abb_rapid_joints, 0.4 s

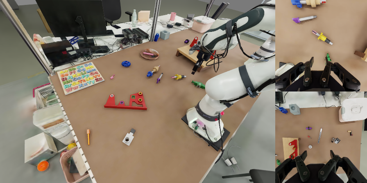R joints 0 1 3 -83 -1 86 7, 557 -487 485, 0 -4 -100, -4 -100 4, 88. L joints -19 -27 -28 -165 -17 138 -44, 238 297 141, 0 2 -100, 22 -98 -2, 50. Camera 4 1086 669, 47 -45 -76, -62 -78 7
T_ROB_R: MoveAbsJ [0.5,0.8,2.8,-83.1,-1.4,85.6,7.3], vmax, fine, tool0;
T_ROB_R: g_MoveTo 88.0;
T_ROB_L: MoveAbsJ [-19.2,-27.0,-28.3,-165.0,-17.3,137.9,-43.7], vmax, fine, tool0;
T_ROB_L: g_MoveTo 49.6;

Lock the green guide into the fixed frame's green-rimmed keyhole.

T_ROB_L: MoveAbsJ [-23.8,-23.2,-35.6,-167.3,-22.7,145.7,-53.0], vmax, fine, tool0;
T_ROB_L: g_MoveTo 50.0;
